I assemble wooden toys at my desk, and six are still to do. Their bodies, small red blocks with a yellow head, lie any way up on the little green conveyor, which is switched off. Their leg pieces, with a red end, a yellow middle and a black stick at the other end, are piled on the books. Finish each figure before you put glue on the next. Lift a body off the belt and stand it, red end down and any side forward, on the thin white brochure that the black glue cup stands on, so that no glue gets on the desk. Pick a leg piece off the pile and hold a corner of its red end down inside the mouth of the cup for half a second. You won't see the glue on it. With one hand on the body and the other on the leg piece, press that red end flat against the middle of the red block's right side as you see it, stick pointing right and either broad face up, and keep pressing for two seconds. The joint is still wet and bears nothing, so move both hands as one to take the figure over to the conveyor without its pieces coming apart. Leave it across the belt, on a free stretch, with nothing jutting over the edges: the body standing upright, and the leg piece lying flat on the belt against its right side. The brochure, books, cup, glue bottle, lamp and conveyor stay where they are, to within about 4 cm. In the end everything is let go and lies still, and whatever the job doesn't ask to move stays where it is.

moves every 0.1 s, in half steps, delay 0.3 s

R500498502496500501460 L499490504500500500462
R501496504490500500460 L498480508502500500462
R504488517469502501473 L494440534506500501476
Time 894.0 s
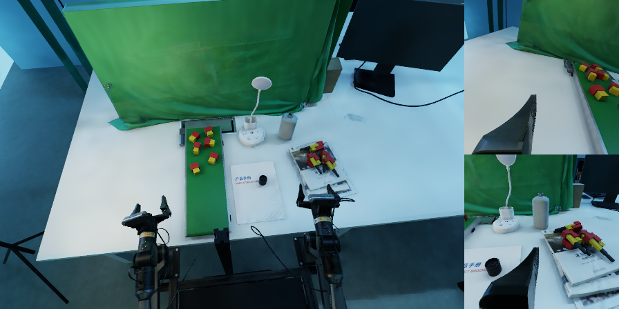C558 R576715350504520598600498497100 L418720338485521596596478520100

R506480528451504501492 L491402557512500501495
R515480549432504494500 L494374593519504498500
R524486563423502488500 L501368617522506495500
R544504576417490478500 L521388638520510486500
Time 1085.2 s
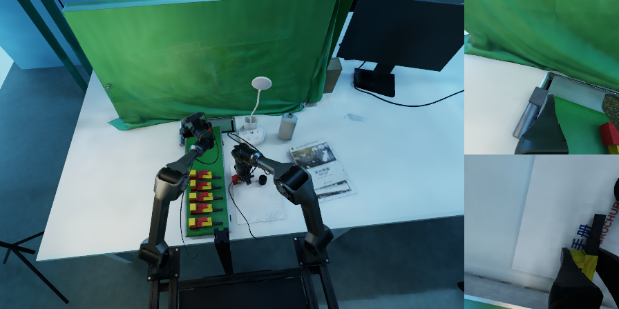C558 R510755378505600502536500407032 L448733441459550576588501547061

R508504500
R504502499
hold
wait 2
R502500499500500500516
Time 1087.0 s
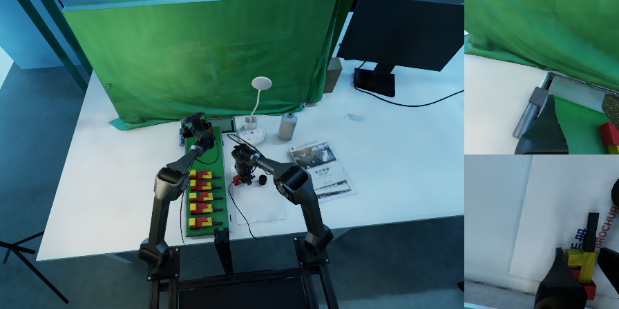C558 R511755378507600502536499407046 L448733441459550576588501547061

R504492464445494577500
R497486487452498600514
R486466515470506610514
R482460524490508584507
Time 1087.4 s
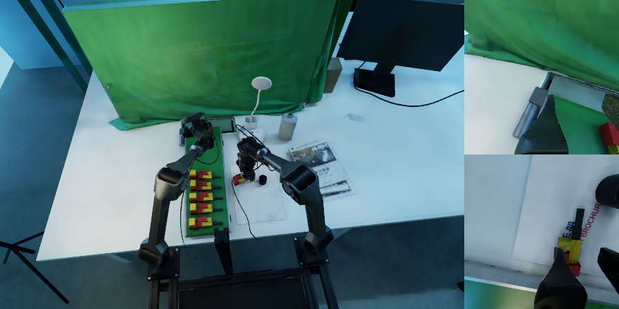C558 R512748377493599492537495407046 L448733441459550576588501547061

R484466523499506555500
R488480509500502527500
R491488502499502512500
R495494497499500506500
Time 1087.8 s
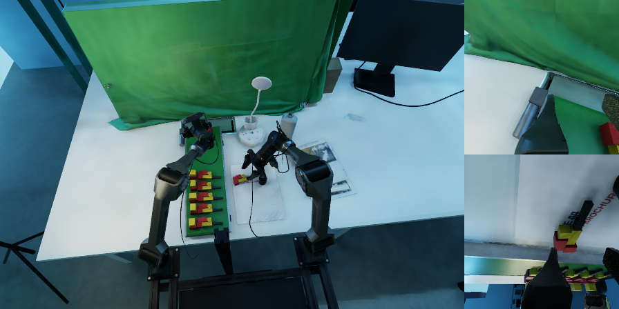C558 R512745379446581477536498407060 L448733441459550576588501547061

R497496495
R497496497
R497496497
R499496498
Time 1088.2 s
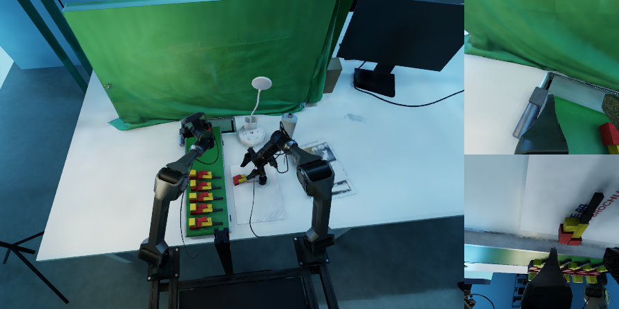C558 R511744379441578478536501407060 L448733441459550576588501547061

hold
hold
hold
hold
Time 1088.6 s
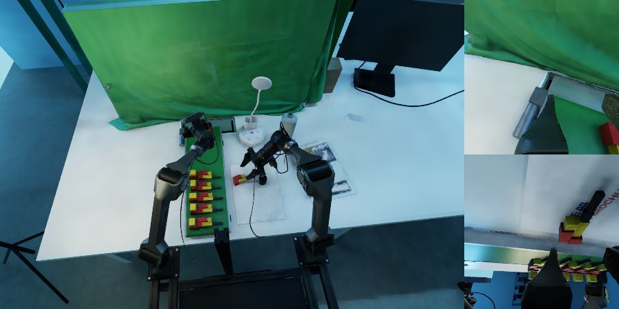C558 R511743379440577478535501406060 L448733441459550576588501547061

hold
R498506500500500500493 L513502499500502500493
R496514499500500500493 L525506500500506500493
R489536495 L563516494498514500500
R481556495 L597528490498520500500
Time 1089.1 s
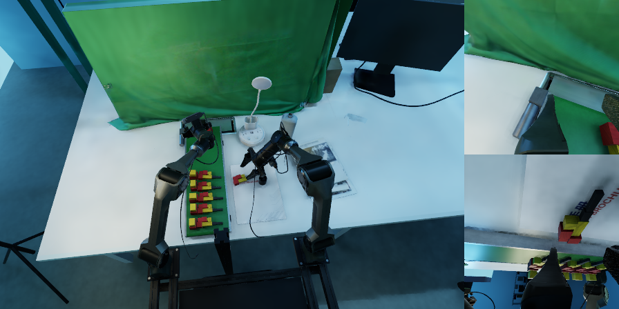C558 R511743379439576478535501406058 L448733441459550576588501547060

R478564497500502500500 L607540490498522500500
R476562496 L604548496499522498500
R482542500 L565552513501516496500
R487524503 L530556530503510497500
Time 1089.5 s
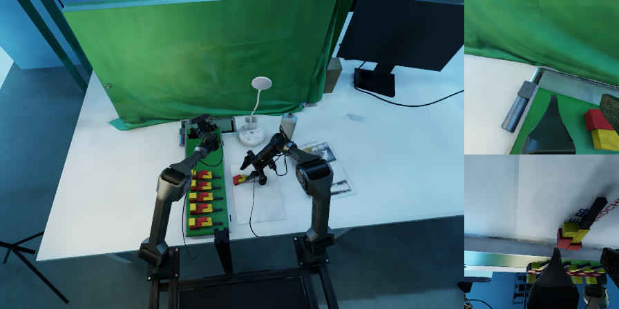C558 R510748378439576477535500406053 L457735440463550578591502542055

R493512504 L507544532503504497500
R495508503 L500532527
R495506503502502499492 L497514520
R495506503502502499492 L501502515
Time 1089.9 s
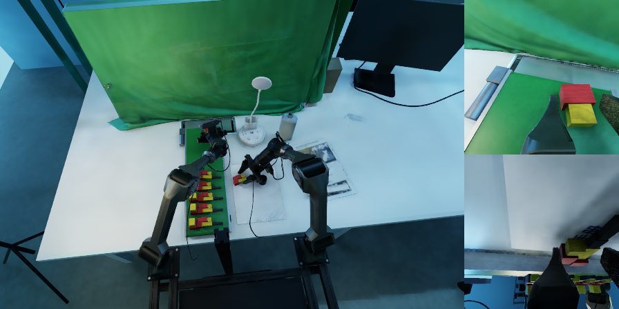C558 R507754377439575476535499406053 L467744440469551580594502534055

R498506501 L502498511
R500504502 L502498509
L502498509
L502498509
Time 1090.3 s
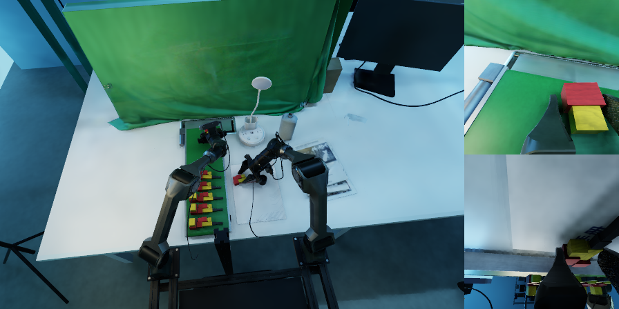C558 R507754377439576478534500406046 L467747442469551580594502535055

L501500506
L499500504
R500500500500500500460 L500500502500502500492
R500500500500500500460 L502500500500500500492
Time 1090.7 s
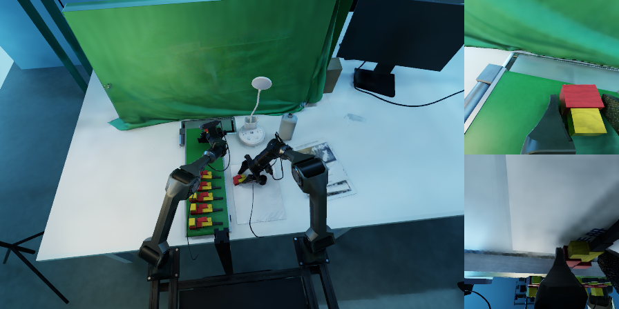C558 R507755378439576478534500406046 L467747443470551581594501534055

R500500500500500500466
R500500500500500500466
R500500500500500500466
hold
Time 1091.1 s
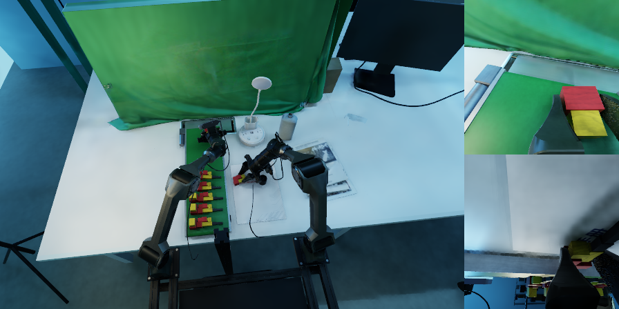C558 R507755378439576478534500406035 L467747443471551581594500534048

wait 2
L500500498500500500460
R500498500 L500500500500500500460
R502472499502496499490 L500500498500500500463
R505444497507494497490 L500500498500500500463
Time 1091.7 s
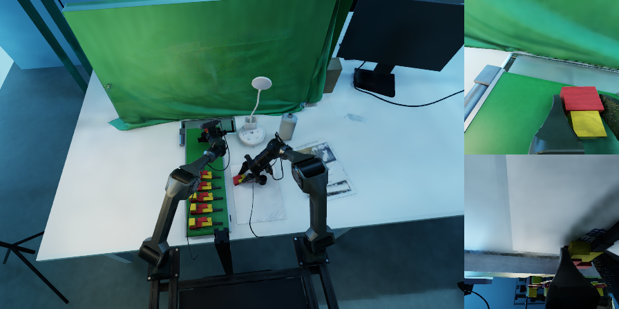C558 R507755378439576478534500406035 L467747443471550581594500534043

R530428497529476488490 L500500500500500500463
R552420496550456481490
R581430499573432470490 L500474498
R598444501585418461490 L499450498
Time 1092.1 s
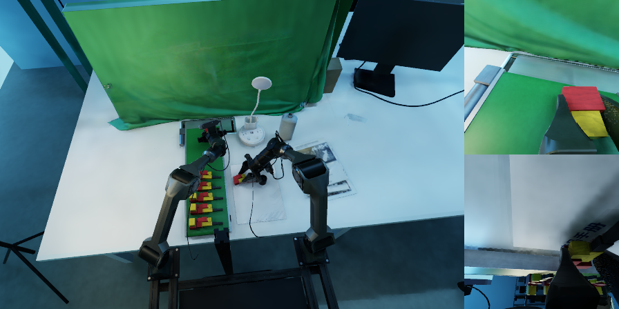C558 R508752377440577479536502407035 L467747443471550581594500534038

R603450506587412455490 L499416498
R603450518587414453490 L498384500
R577458520566434464490 L500402490500492484490
R553466519547454474490 L503432480495486468490
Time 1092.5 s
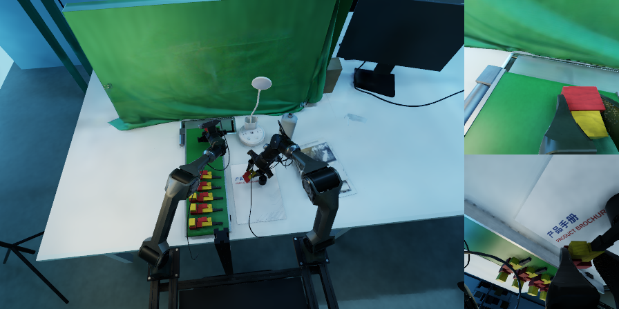C558 R519741377458590492567525431035 L467745443471551581594501534038

R528480513526474486490 L517478453483470434490
R514486510514488491490 L533506430472458409490
R506490508509494496490 L557518407462448392490
R504490507507496497490 L575524392455444387490
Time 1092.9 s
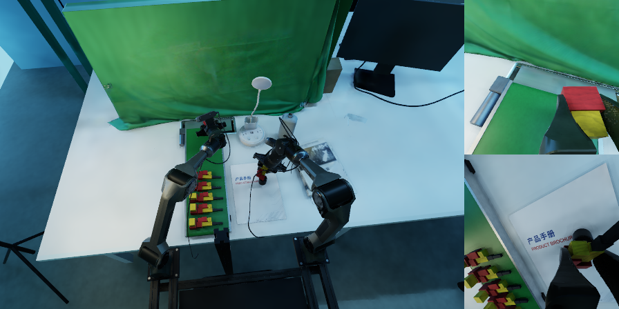C558 R531735378474596511591528469035 L468733440473558577591489541038

R504490507506498499490 L594528374442444388490
R504490507506498499490 L606530365436446390490
R503492505 L614520358427446399490
R503494505 L615510355422446405490
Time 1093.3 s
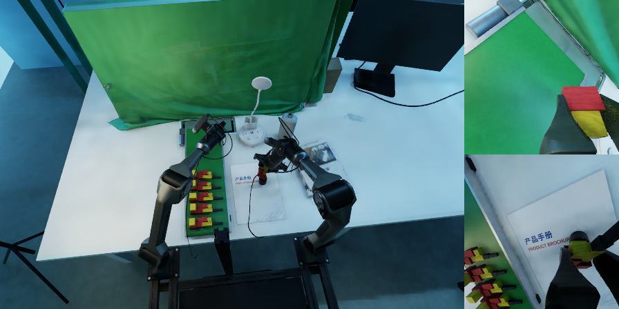C558 R531735379475596512592527471035 L476736427491581557561459568038

R501498502 L604498364423450418490
L595490375427454427490
L563498416448468451490
L537510449466480469490
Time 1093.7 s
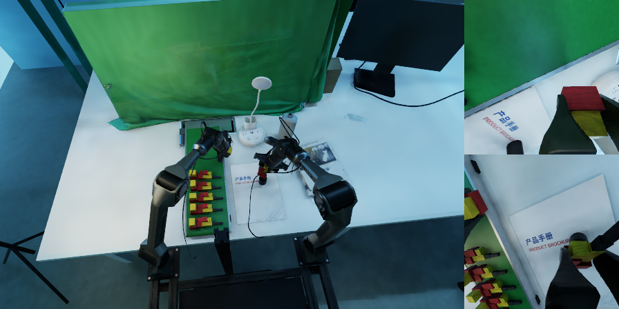C558 R532734379475596514592528472035 L494740403527593524515471595038

L515538481485490486490
L505562497494492492490
L500568508499494496490
L498566510
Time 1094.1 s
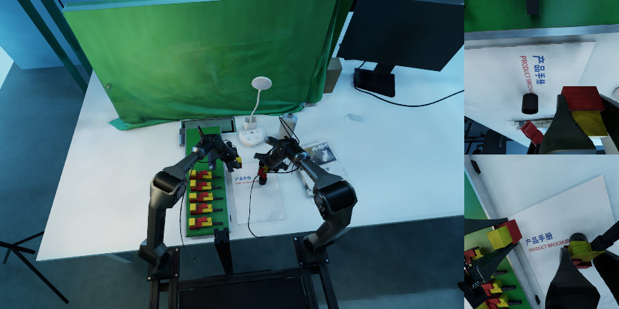C558 R532734379475596514592528472035 L505742389548588504494499600038

L498546510
L498530510
L498518510
L496514509
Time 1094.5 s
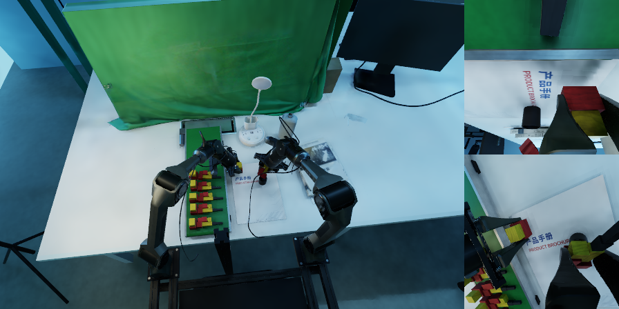C558 R532734379475596514592528472035 L505751388549587503493501600038

L496510507
L496508507
L496508507
L496508507
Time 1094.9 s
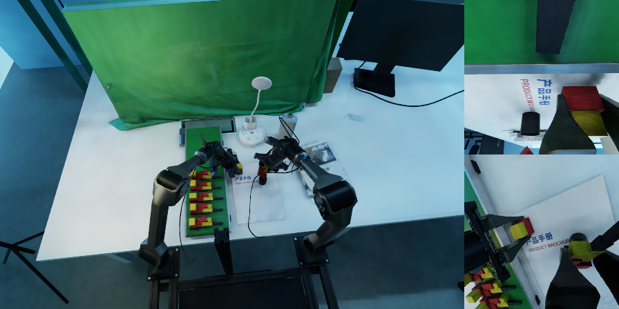C558 R532734379475596514592528472035 L505754388549587503493501600038

L496506507
L497506505
L497502503
hold
hold
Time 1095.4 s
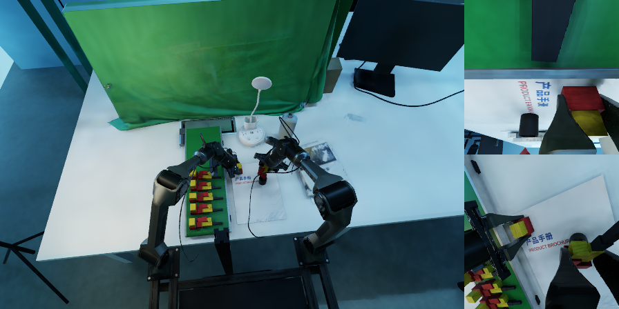C558 R532734379475596514592528472035 L505754389550587504492501600038

hold
R502504499 L500502500
R502508499498500501490
R502518499
R500526500 L498504500
R500534502
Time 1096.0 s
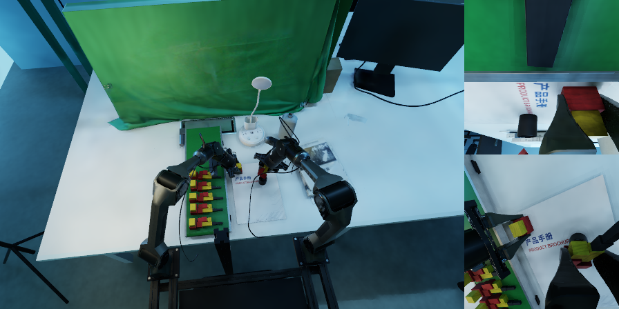C558 R532734379476596514592528473035 L505755389550586504491500600038

R500540502
R500532500
R500522500
R500514500
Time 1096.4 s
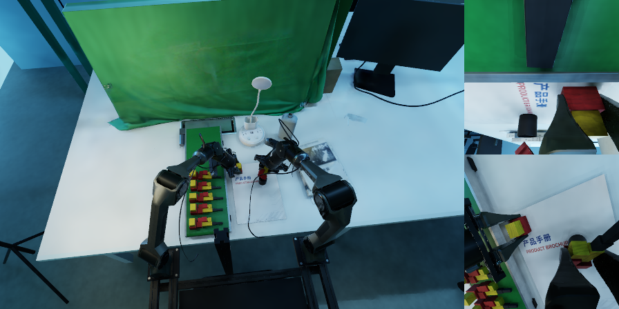C558 R532738379476596515593528474035 L505755389550586504491500600038

R500510500
R500510500
R500510500
R500510500
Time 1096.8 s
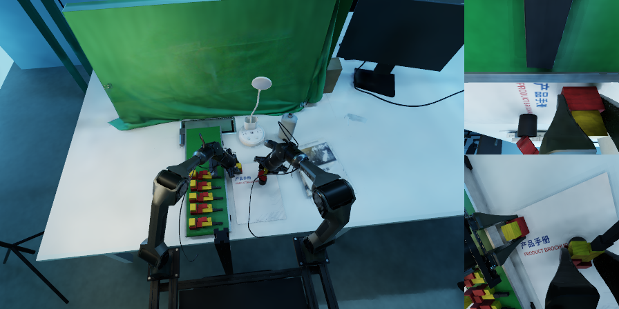C558 R532739379476596515593528474035 L505755389550586504491500600038

R500506500
R500504500
R498504500
hold
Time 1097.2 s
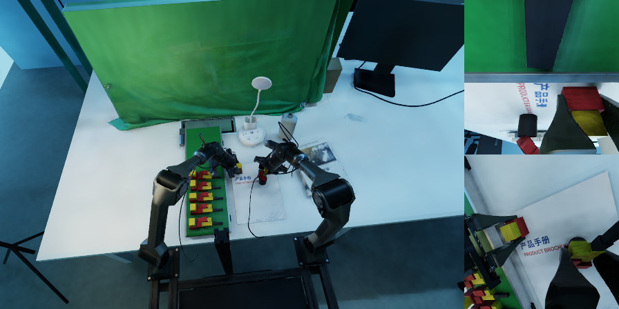C558 R532740379475596514592528473035 L505755389550586504491500600038

R498502500
R500482498
R500462498
R498462500495508503490
R496466501492514506490
R488488509475542519490
R477508517458566529490
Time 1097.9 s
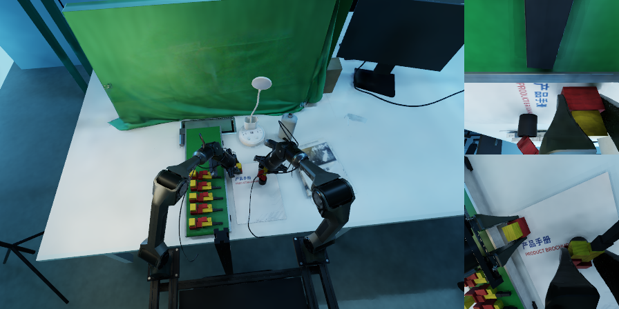C558 R531738380475596513592528473035 L505755389550586504491500600038

R469524528439590539490 L500498500
R464530532430600543490 L500496500
R464526539428602545490 L500494500
R465522543425600546490 L500494500
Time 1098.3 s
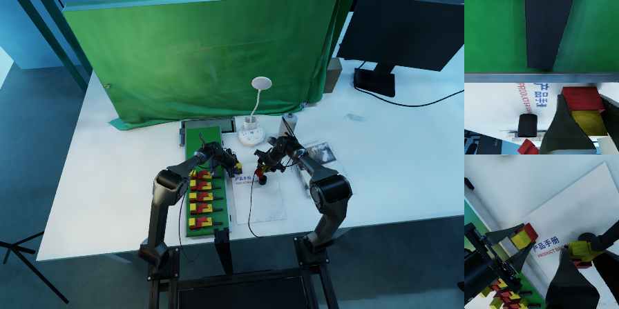C558 R529739382468594507579531447035 L505755389550586504491500600038

R468526538440578537490 L500494500
R472530532454558530490 L500494500
R476532515474532516490 L500494500
R480530508488516509490 L500494500
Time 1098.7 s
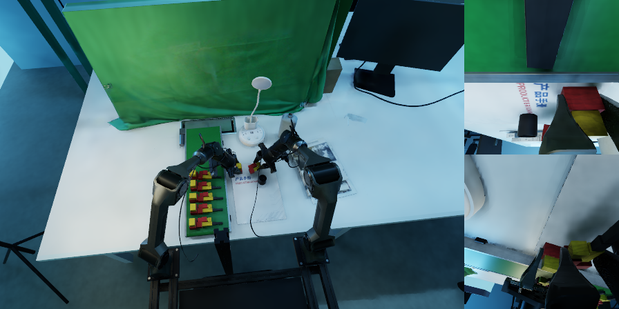C558 R524746389447585496529513405035 L505755389550586504491500600038

R486516505497506503490 L500494500
R490504500 L500494500
R493496496 L500494500
R493492494 L500494502
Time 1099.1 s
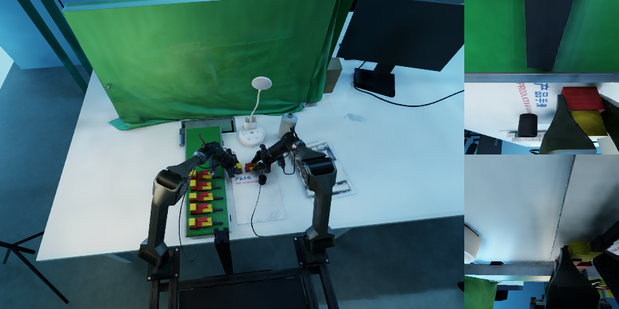C558 R522754392439579494509500400035 L505755389550586504491500600038

R493492494 L500494500
R493492494 L500494500
R493492494 L502496500
R495492495 L502496500
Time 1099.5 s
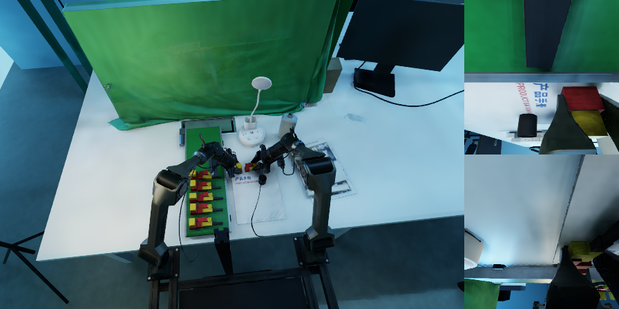C558 R521755393439579495508500400035 L505755389550586504491500600038

R497492495 L502496500
R499492496 L502496500
R499492498
R499494498
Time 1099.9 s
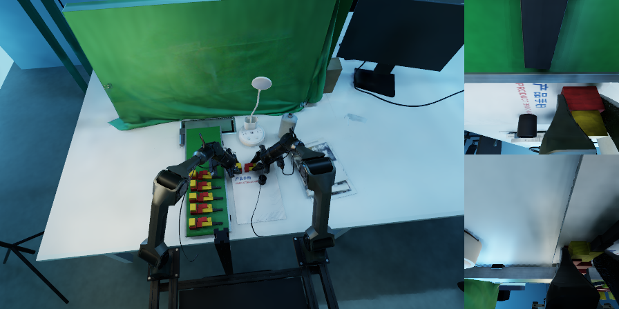C558 R521755393439579495508500400035 L505755389550587505491500600038

R499496498
hold
hold
hold
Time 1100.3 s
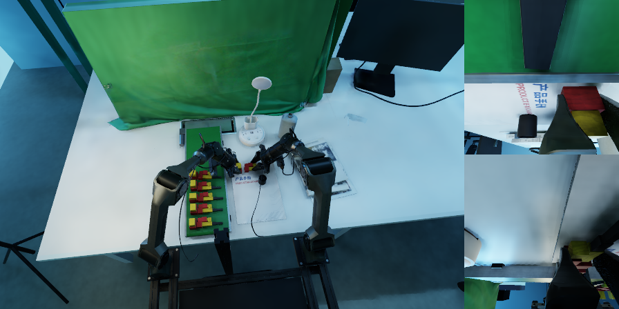C558 R521754393439579495508500400035 L505755389550587504491500600038

hold
R498502501 L500502500502500499490
R493504503501498502490 L500504500
R487504503 L500508500
R483504502 L500510498
R480504499 L500510500
R477504501 L502508500
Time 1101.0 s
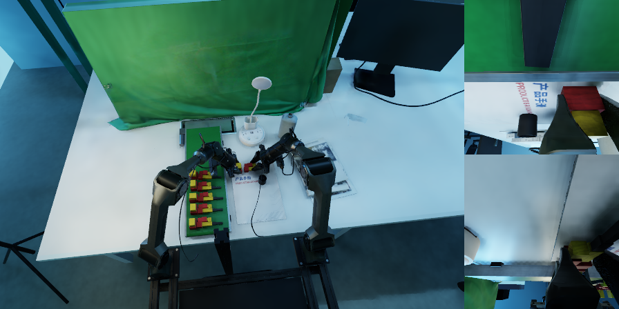C558 R520754392438578495509500400035 L505755389550587504491500600038

R481504502498500501490 L506510499502500499490
R482504500 L513510499505500497490
R482504500 L515510497
R484504500 L515512497
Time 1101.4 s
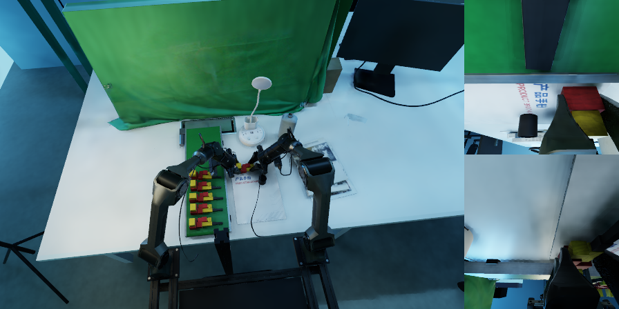C558 R518753391438578494510500401035 L505755389550586504491500600038

R484504500 L515512497
R484504500 L515512497
R482504500 L515512497
R482504500 L515512497
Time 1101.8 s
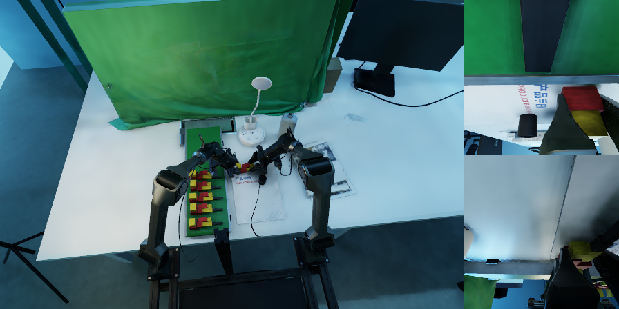C558 R518753391438578494510500401035 L505755389550586505491500600038

R484504498 L515512497
R484504498 L515510497
R484504498 L515510495
R484504498 L515512497
R484504498 L515512497
R484504498 L515512495
R484504498 L515510497
R484504498 L515512497
R484504498 L515512495
R484504498 L515510497
R484504498 L515512497
R484504498 L515512495
R484504498 L515512495
R484504498 L515512497
R484504498 L515512497
R484504498 L515510497
R484504498 L515510495
R484504498 L515512497
R484504498 L515512497
R484504498 L515512495
R484504498 L515510497
R484504498 L515510497
R484504498 L515512497
R484504498 L515512495
R484504498 L515512495
R484504498 L515512497
R484494498 L515494497
R484484498 L515476497
R476456507 L507450506
R467430517 L499424514
R446418526 L476414525
R427420530 L458418531
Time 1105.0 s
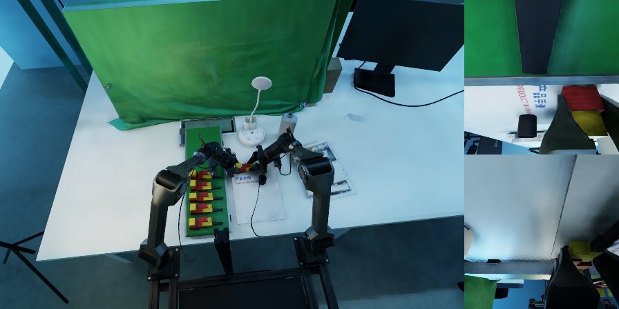C558 R517753392438578494510500400035 L504754390550587505491499600038

R413446520501498502490 L444446522
R405474510 L436472510
R426492501 L457490500499506498490
R425498495 L456498494
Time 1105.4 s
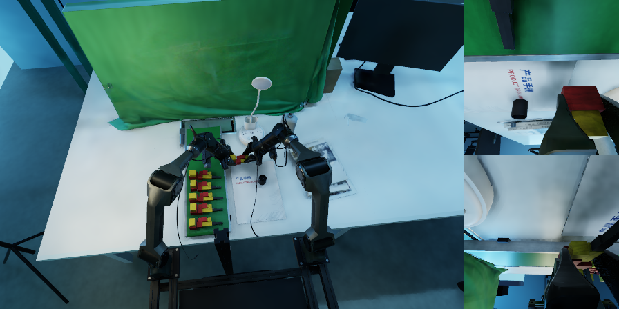C558 R509741397438578495510501401035 L496742395550586507490498599038

R418498491 L449498488
R430498494 L462498489
R426498493 L455498489
R419498493 L449498490
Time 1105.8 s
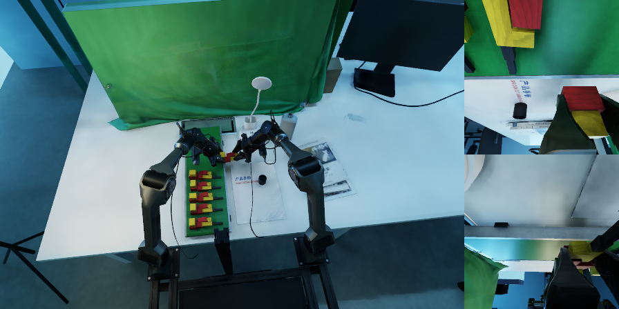C558 R498739398437578494510500401035 L485741396549587505491499600038

R432498494 L461498491
R424496492 L455496491
R418496491501502502490 L449498490
R430496494 L461496491
